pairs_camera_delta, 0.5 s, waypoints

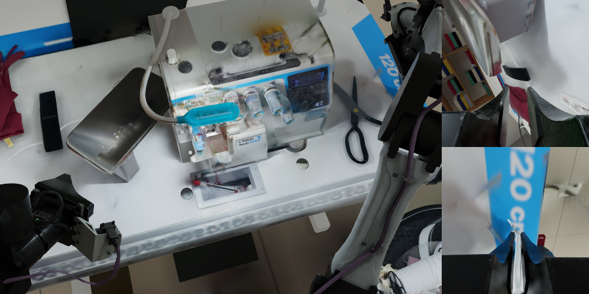R 403 -151 923, 6 12 99, 95 -33 -2, 7. L -273 69 741, 28 -41 87, -23 85 47, 22. Camera 779, 0 -47 -88

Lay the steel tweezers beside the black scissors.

R: position x=-5 y=+32 z=+25 rotation rx=-4.0 ry=-1.8 rz=+1.5 grip=+10 | L: position x=+47 y=+36 z=-5 rotation rx=-10.2 ry=-14.1 rz=-6.1 grip=-1
